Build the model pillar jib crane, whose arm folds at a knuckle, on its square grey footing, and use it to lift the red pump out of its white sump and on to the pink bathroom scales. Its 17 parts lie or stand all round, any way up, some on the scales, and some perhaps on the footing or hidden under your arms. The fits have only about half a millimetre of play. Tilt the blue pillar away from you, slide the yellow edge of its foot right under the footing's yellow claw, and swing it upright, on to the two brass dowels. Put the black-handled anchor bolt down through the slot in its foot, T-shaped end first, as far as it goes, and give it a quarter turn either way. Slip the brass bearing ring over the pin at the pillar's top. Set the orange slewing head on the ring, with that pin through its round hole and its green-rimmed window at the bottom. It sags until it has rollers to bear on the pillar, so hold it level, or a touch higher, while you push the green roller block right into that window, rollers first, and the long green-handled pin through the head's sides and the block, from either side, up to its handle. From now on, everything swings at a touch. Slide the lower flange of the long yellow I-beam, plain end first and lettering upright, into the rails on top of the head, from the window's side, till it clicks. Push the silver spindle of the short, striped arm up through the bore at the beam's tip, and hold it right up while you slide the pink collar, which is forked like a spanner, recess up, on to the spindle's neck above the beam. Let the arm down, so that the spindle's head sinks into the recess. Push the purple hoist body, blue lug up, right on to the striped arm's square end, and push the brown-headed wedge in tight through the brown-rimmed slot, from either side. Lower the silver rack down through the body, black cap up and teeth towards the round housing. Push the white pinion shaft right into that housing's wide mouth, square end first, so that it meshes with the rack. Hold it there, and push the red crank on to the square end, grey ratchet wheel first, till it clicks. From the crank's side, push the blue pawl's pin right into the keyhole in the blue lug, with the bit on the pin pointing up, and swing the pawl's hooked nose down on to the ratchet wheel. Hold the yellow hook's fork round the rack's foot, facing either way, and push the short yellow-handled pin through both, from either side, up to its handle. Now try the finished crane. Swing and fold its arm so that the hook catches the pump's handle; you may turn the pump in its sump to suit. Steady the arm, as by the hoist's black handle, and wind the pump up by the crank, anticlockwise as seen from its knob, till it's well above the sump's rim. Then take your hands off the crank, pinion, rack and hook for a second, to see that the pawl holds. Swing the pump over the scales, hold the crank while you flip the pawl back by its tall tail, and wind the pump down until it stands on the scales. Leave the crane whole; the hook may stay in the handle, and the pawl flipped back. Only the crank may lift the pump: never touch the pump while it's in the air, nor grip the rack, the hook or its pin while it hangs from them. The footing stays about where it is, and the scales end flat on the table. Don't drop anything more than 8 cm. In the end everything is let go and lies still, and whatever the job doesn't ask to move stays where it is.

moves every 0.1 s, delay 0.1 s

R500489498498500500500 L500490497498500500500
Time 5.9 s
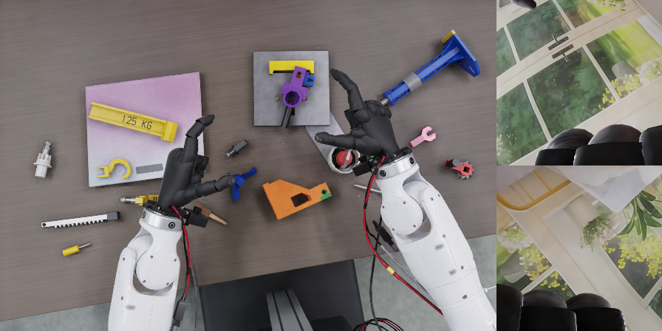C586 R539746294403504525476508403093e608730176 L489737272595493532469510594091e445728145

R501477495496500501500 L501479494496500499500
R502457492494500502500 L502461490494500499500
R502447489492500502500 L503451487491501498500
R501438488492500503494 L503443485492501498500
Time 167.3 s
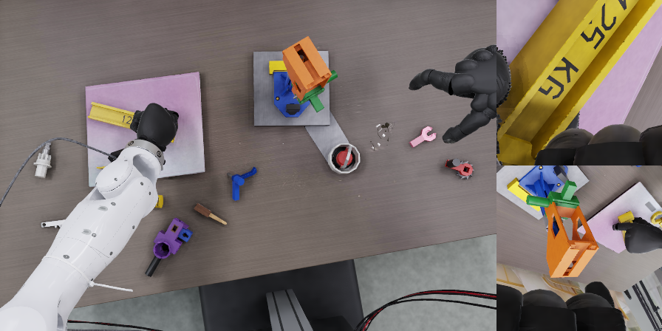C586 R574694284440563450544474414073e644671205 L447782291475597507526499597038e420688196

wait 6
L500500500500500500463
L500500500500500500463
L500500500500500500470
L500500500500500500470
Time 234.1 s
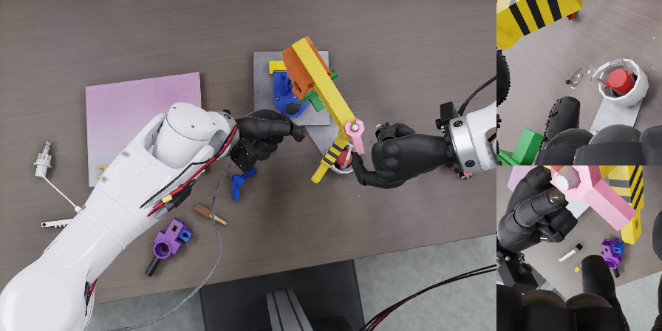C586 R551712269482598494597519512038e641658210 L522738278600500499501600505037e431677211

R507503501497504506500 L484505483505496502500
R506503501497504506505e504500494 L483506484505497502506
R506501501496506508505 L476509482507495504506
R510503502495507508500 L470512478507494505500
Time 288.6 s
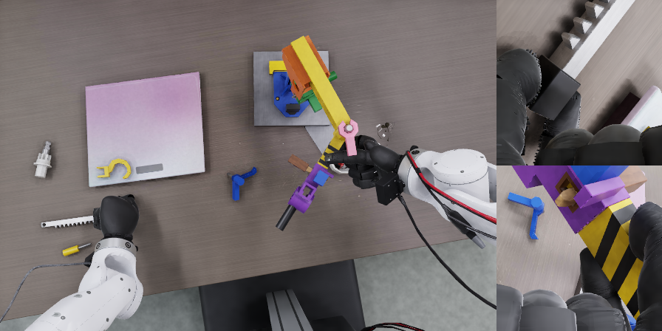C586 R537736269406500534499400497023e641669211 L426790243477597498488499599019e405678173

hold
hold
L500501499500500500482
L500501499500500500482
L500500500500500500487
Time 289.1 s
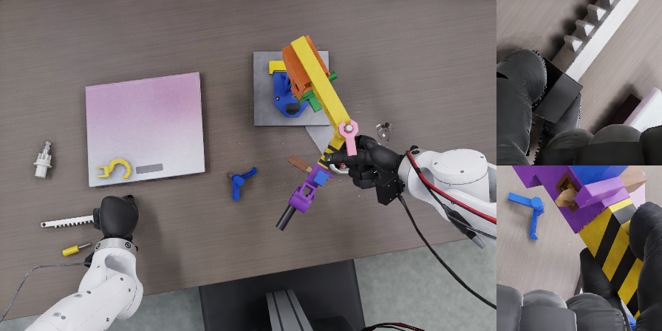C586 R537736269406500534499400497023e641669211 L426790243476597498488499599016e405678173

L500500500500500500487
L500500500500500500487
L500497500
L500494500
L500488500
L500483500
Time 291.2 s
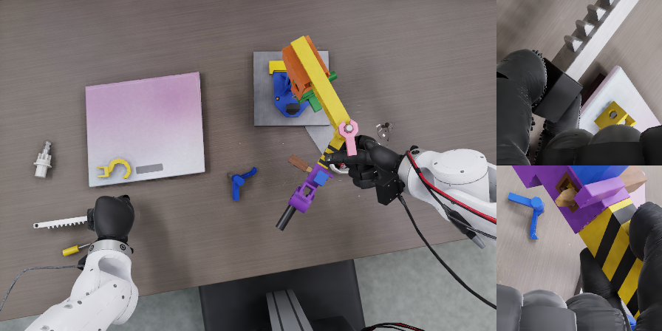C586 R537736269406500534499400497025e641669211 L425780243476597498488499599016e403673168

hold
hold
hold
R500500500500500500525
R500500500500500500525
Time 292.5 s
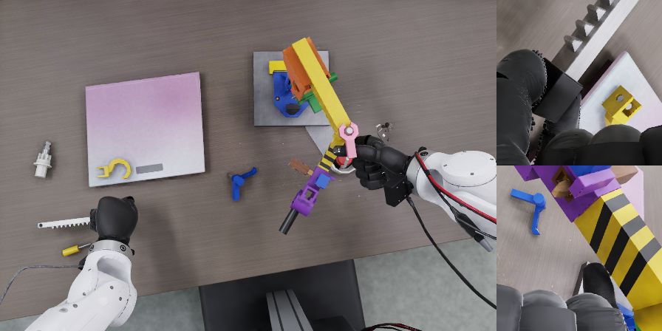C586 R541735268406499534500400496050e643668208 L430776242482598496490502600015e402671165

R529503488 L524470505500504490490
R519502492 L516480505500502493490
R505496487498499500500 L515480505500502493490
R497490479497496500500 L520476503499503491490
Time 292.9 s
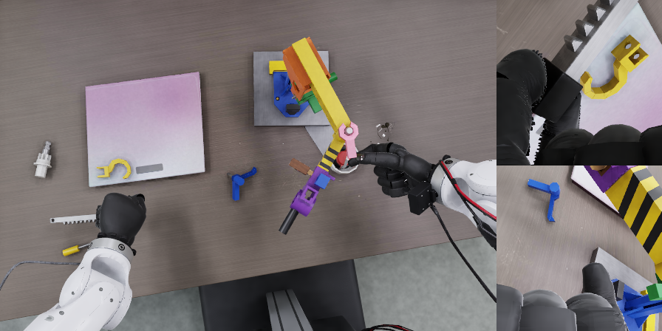C586 R550735264406499534499400496050e647667199 L437767243494600495495505600015e401668159

R495487476496496500500 L524470505499504490490
R496490485497498500500 L516478505500503494490
R494492487496496501507 L515479505500502493490
R493491485494494501507 L521476502498503490490
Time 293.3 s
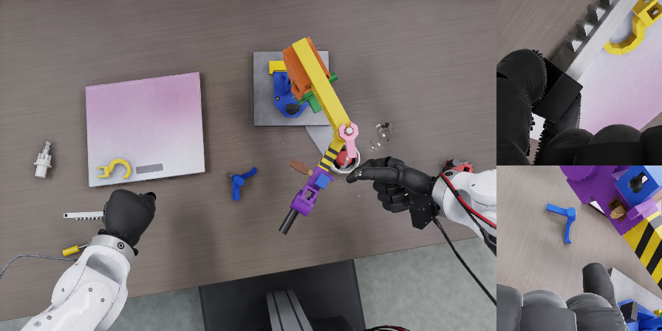C586 R548731257404501530500400501051e649666196 L445757244506600492500508600015e401666156

R491488483493492501500 L524470505499504490490
R493491488495494501500 L515479505500502494490
R494493491496496501500 L515480504500502493490
R494494489495496500500 L521477502499503491490
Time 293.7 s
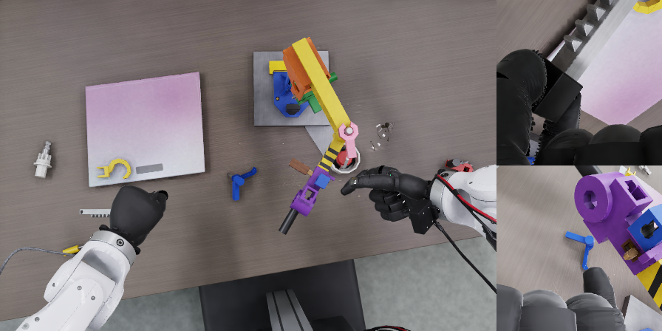C586 R545727251402502521500400509056e648666197 L453749244518598489505510599015e401665154

R493492488495495500500 L525471505499504490490
R495495492497496501500 L517480504500503493490
R498498496 L516480504500503493490
L522477502498504490490
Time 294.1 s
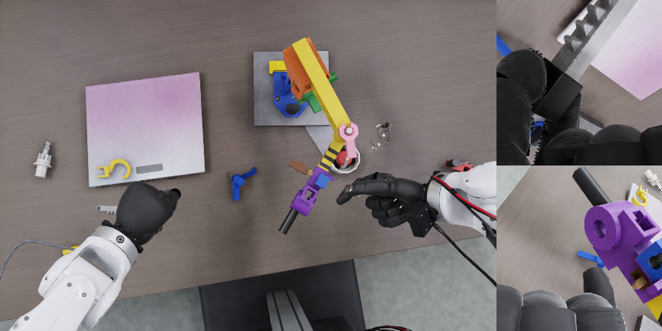C586 R543725248401501516501401514056e648665199 L461740245529595486511511599015e401664154

L525472505499504490490
L516481504500503493490
L517481504500503493490
L522477503498503490490
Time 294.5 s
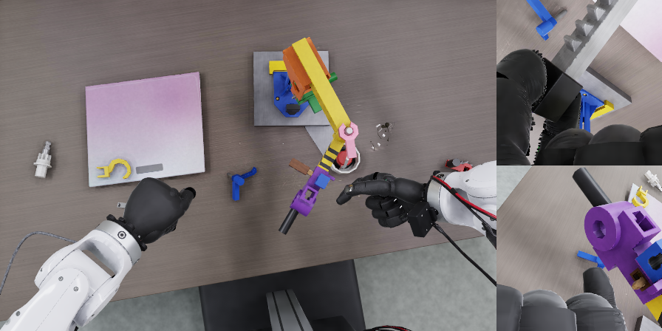C586 R543725248401501516501401514056e648665199 L470731245540590482517512598015e401663155

L525473505499504490490
L516482504500503494490
L517482504499503493490
L522478504498503490490
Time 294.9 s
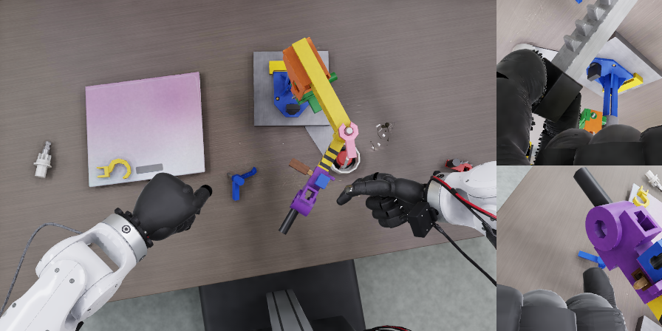C586 R543725248401502516501401515056e648665199 L480722246551583477524512596015e401663159

L525474505499504489490
L517482504500503492490
L517483504499503492490
L523478504498503490490
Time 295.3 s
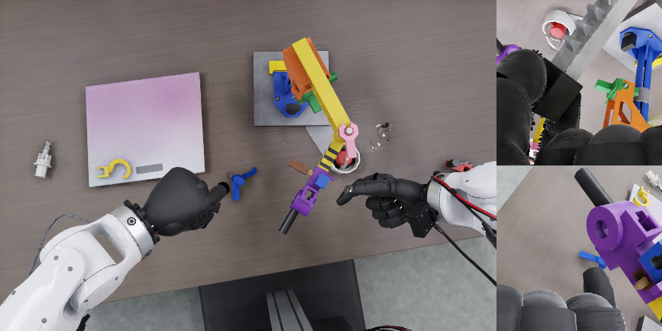C586 R543725248401502516501401515056e648665199 L487714247560576473530510595015e401662163

L527474505499504489490
L517483503500503493490
L517484503499503493490
L523479504498503489490
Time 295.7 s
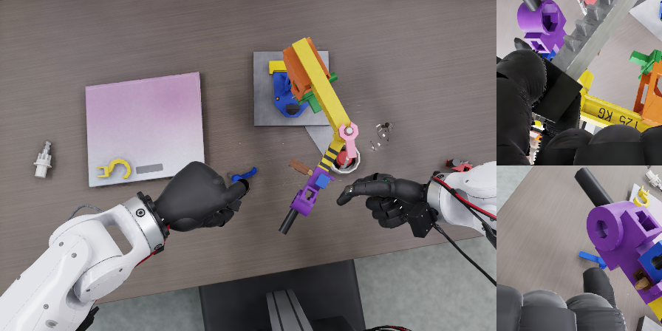C586 R543725248401502516501401515056e648665199 L496706248567567468536509593015e402661168

L528475505498504488490
L517485503499503493490
L517485503499503493490
L523480504498503489490
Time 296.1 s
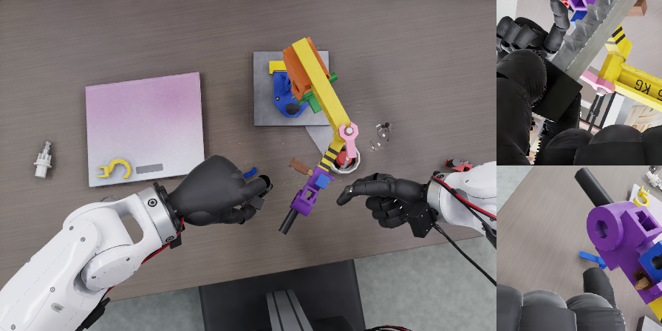C586 R543725248401502516501401515056e648665199 L505698248574556463541506591015e404661174

L528477504498504488490
L517487502499503493490
L517486503499503492490
L523481504498503489490
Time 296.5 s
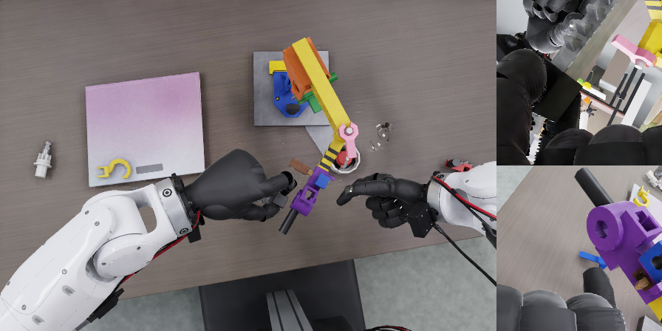C586 R543725248401502516501401515056e648665199 L514691249579545458546502589015e406661181

L525481503498504489490
L518487502498503493490
L515492503498502494490
L515494503499502493490
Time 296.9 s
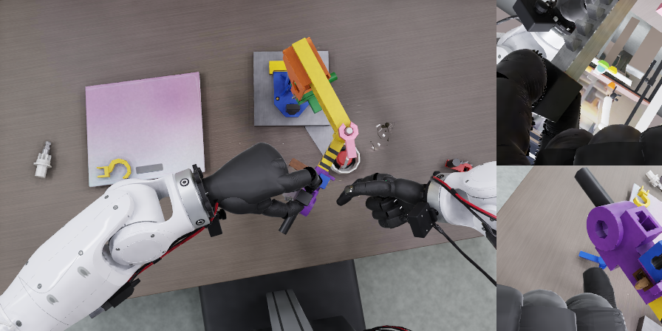C586 R543725248401502516501401515056e648665199 L522685250581534453550498586015e409662187

L514497503499502493490
L512498503499501495490
L507498502499500497490
L503501501
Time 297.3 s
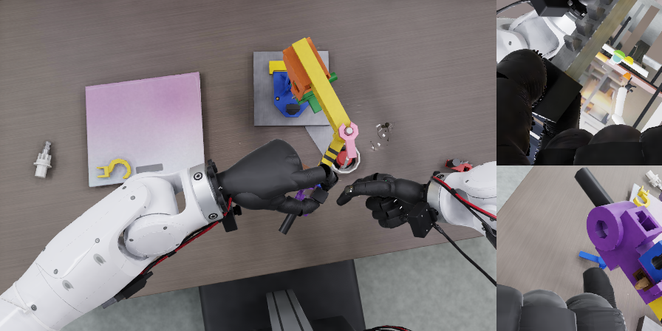C586 R543725248401502516501401515056e648665199 L527684250583527451552495585015e411664191

L501505502
L501508502
Re499495503 L501508501
Re499495503 L501508501
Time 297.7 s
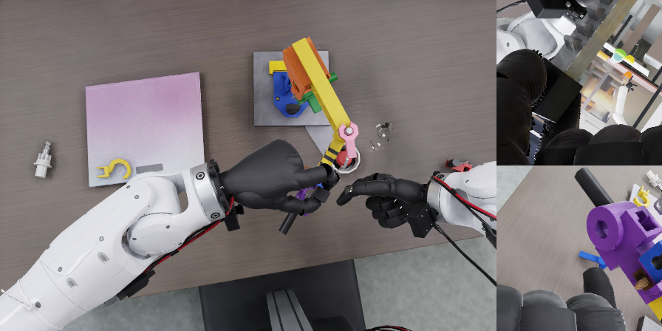C586 R544725248401502516501401515056e648665199 L527685250583527451552495585015e411665192

R499498501 L500505501
L500502501
hold
hold
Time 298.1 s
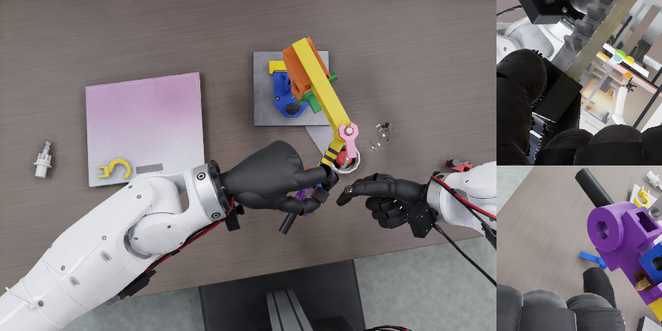C586 R543725248401502516501401515056e648664199 L527687250583527451552495585015e412666192

hold
hold
hold
hold
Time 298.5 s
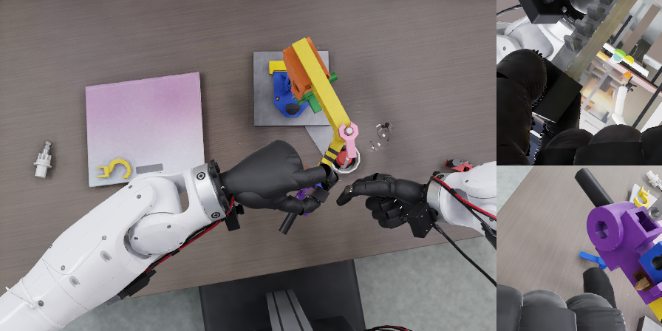C586 R543725248401502516501401515056e648664199 L527687251583526451552495585015e412666192

hold
L500501501
L501503501
L501504501
L500505500
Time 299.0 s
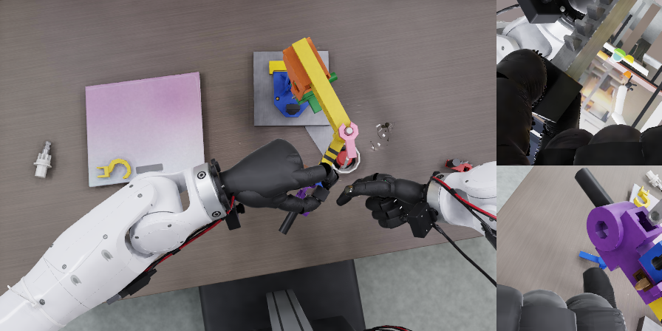C586 R543725248401502516501401515056e647664199 L528688251583526451552495585015e412666192

L500505500
L500504500
L500504500
L500505500
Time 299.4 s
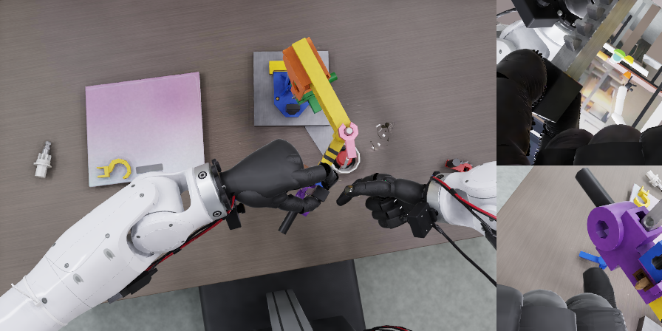C586 R543725248401502516501401515056e647664199 L528689251583526451552495585015e412667193

L500504500
hold
hold
hold
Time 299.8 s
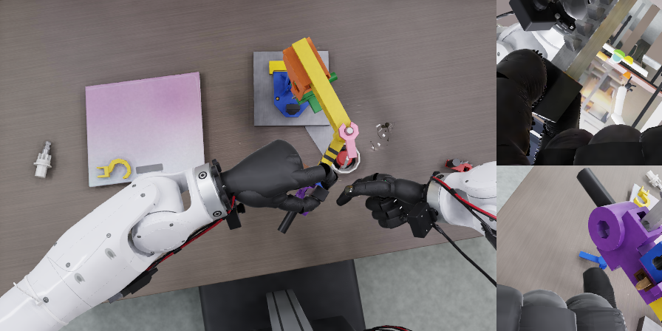C586 R543725248401502516501401515056e647664199 L528690251583526451552495585015e412667193

L500505500
L500510500
L500517501
L501521501
L501524501
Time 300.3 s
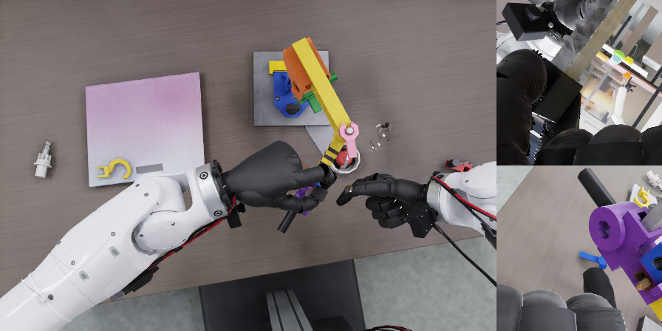C586 R543725248401502516501401515056e647664199 L528695251583526451552495585015e413669194

L500524501
L500524501
L500524501
L501524500
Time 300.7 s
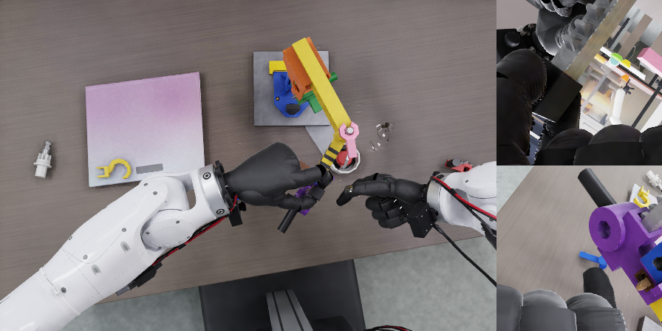C586 R543725248401502516501401515056e647664199 L528704252583526451552495585015e414673195

L500524500
L500524501
L500524501
L501515500
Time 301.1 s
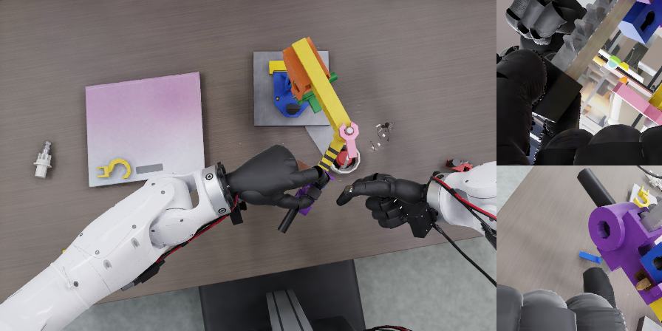C586 R543725248401502516501401515056e647664199 L528714252583526451552495585015e416677196

L500513500
L500513501
L500515501500500501490
L500508500
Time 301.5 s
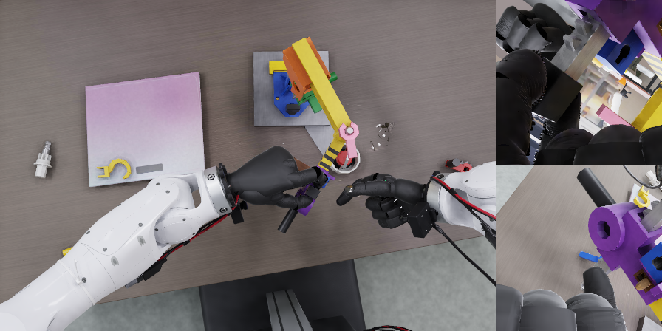C586 R543725248401502516501401515056e647664199 L528719252583527451552495585015e417680197

L500506500
L500507500
L501509500
L501507500
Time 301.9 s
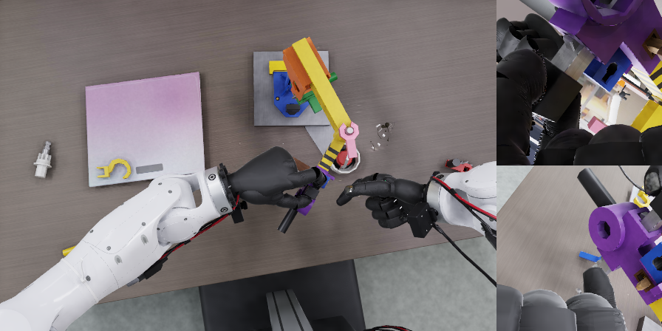C586 R543725248401502516501401515056e647664199 L528722252583527451552495585015e418681198

L500507500
L500507501
L500505500
hold
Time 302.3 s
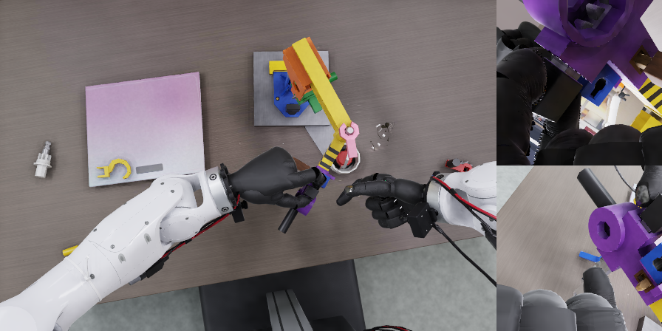C586 R543725248401502516501401515056e647664199 L529725252583527451552495585015e419682198

hold
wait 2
L500501500500500500514
L500501500500500500507
hold
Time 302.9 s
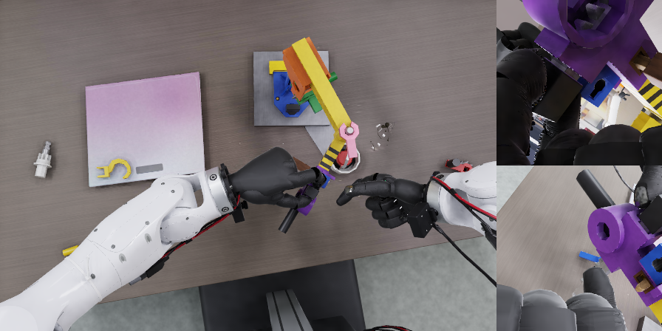C586 R543725248401502516501401515056e647664199 L529725252583527451552495585017e419682198

hold
hold
hold
L501499500500500500524
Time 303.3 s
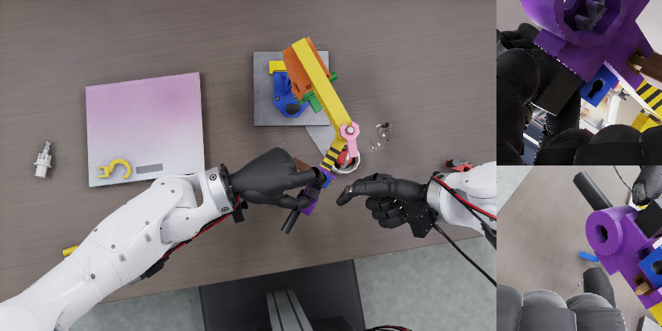C586 R543725248401502516501401515056e647664199 L529725252583527451552495585019e419682198

L501499501500500499524
L501499501500500499511
hold
hold
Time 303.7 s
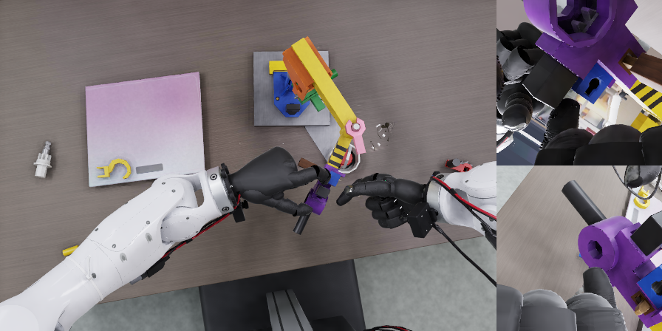C586 R543725248401502516501401515056e647664199 L529725252583526451552495585041e419683198

hold
hold
R505499507502500499500 L492491505
R511497513504501499500 L484484509
R516495519505502499500 L473485512499496500500
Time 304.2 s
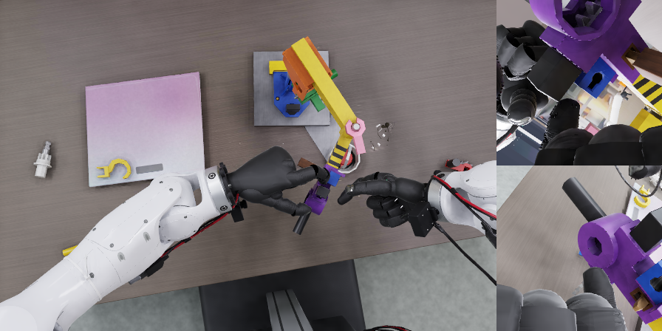C586 R544725249401502516500401513056e648664199 L527723253583525450552495585041e418682197

R518494521506503500500 L466490510497493500500
R518494523506503500500 L464493507496492500500
R512496514504502499500 L479495504498496500500
R511496514504501499494 L479499503497495500500
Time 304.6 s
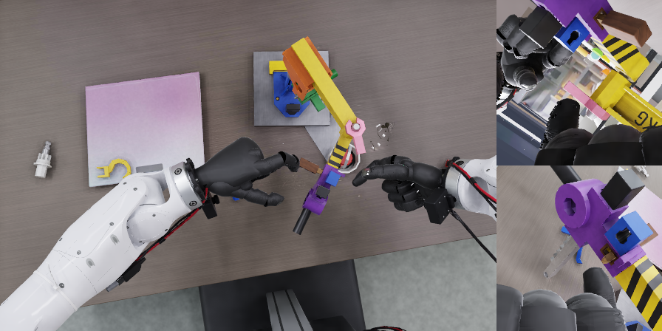C586 R551723256402501519500400506056e649664196 L515719257587523457545498589041e413678191

R514496516505501499494 L470501504495491499500
R517495520506502500500 L462503506494488500500
R512496514504502500500 L475502503495493500500
R509496511503502500500 L476503502495493500500
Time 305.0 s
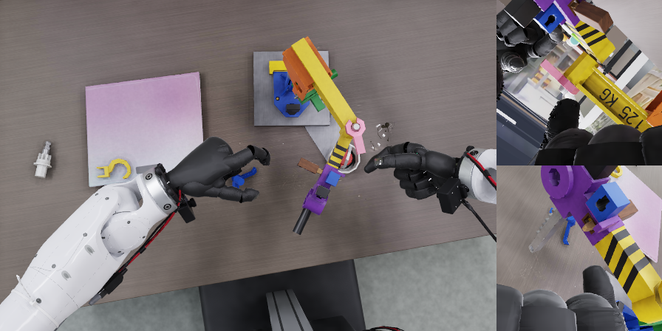C586 R556722262402501521499400500052e649664195 L502719260592520467533505594041e408675183

R509496511503501499500 L470503504495491499500
R510496512503501499500 L463505506494489499500
R507497509 L476505503496493500500
R504499504 L476506503496492500506
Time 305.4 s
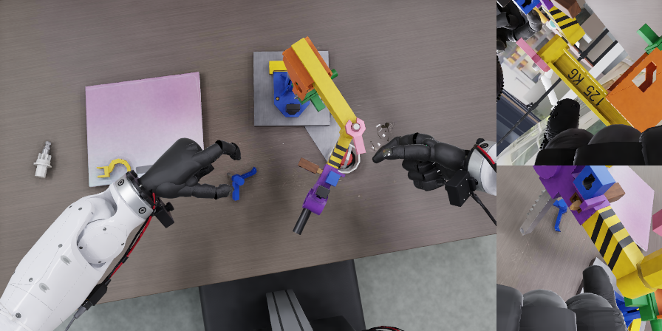C586 R559721265402501521498400497052e649664195 L492720262596516477522510597041e406674178

R502499502 L470506504494490499506
L463508505493489499500
L476506502496493500500
L475507503496492500500
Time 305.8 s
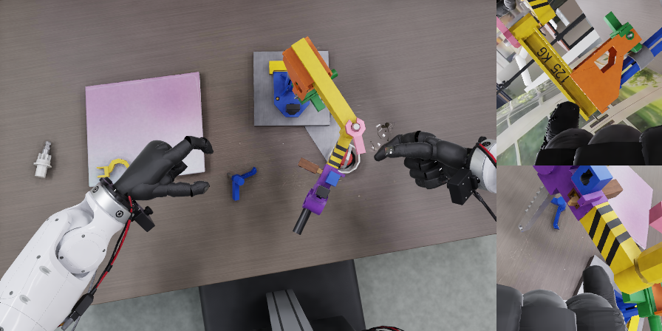C586 R559721266402501522498400497052e649664195 L480722264598514488510517598046e404672172

L470508504495490499500
L464511504494489500500
L475508503495493500500
L476508502495493500500
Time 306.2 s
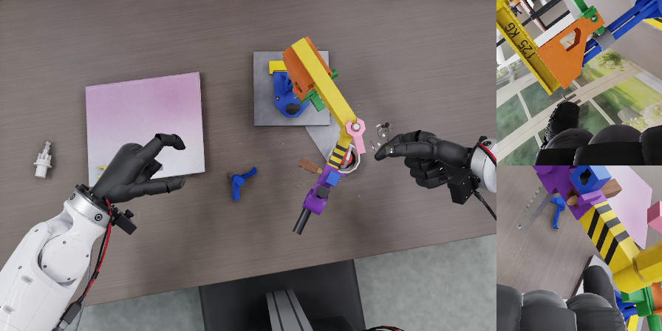C586 R560721266402501522498400496052e649664195 L469725265599512500497524597046e403671167

L470510503494490499500
L463513504494488499500
L476509502496493500500
L477509502495493500500
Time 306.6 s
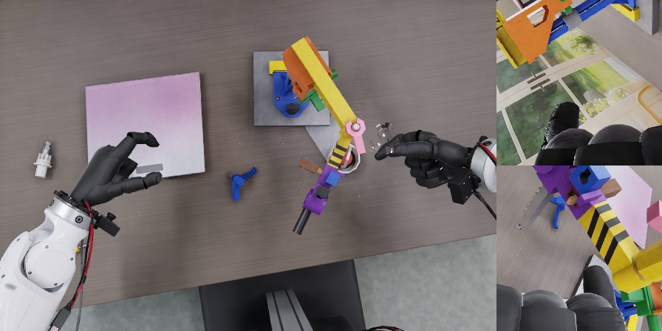C586 R560721266402501522498400496052e649664195 L458728267599511512485530594046e402671164

L471511503494490499500
L464514503494488500500
L477511501496493500500
L477511501496493500500
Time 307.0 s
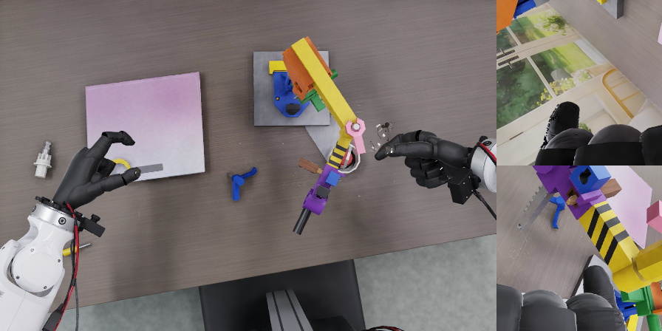C586 R560721266402501522498400496052e649664195 L447732269597511524474537589046e402670162

L471513501494490499500
L465516501493488499500
L478511500496493500500
L479512500496493500500
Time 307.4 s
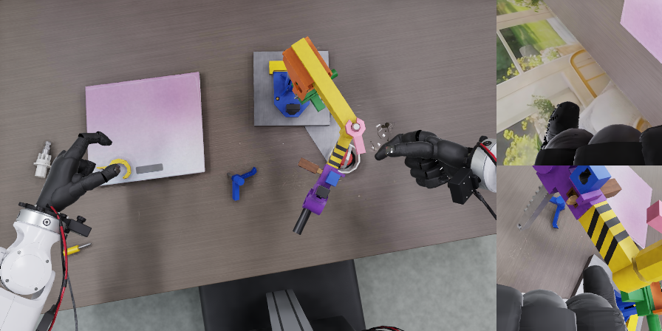C586 R560721266402501522498400496052e649664195 L436736269593512535464544582046e402670160

L472515501494490499500
L466519500493488499500
L479512499496493500500
L480513499496493500500
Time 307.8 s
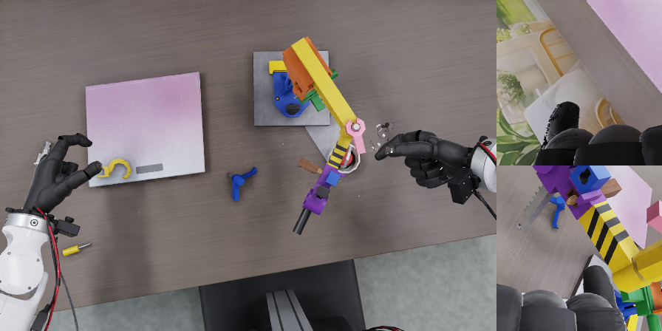C586 R560721266402501522498400496052e649664195 L426742270588514546454550574046e402670160

L473516500494490499500
L468521499493488499500
L470521499493488499500
L471522498493488499500
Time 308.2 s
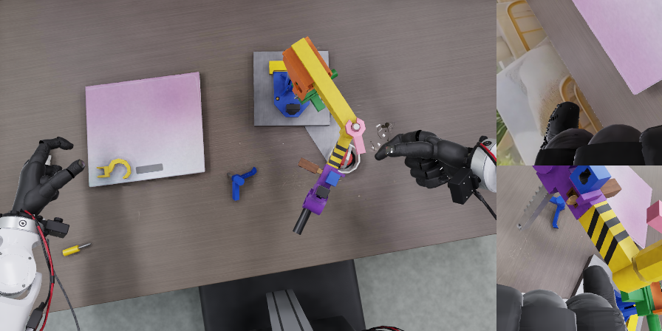C586 R560721266402501522498400496052e649664195 L415748270581516557445556562046e402671161

L471521498493489500500
L471523498493489500500
L471523498493488499500
L473524497493489499500
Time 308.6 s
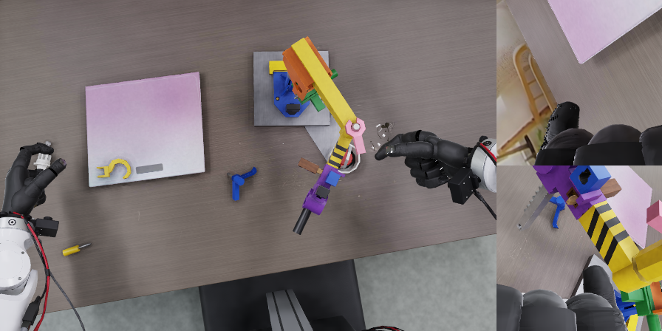C586 R560721266402501522498400496052e649664195 L403756270570521568436562546046e402673163

L474524496493489499500
L474525495493488499500
L475524495493489499500
L477524495494489499500
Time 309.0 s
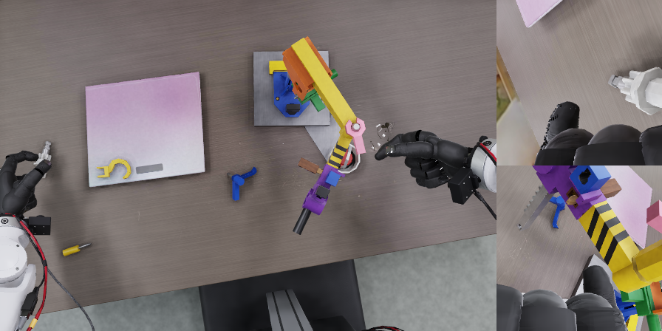C586 R560721266402501522498400496052e649664195 L393766269558527577431567529046e403676166

L480522496494490500500
L484520496495492500500
L487515497496494500500
L491511497497496500500
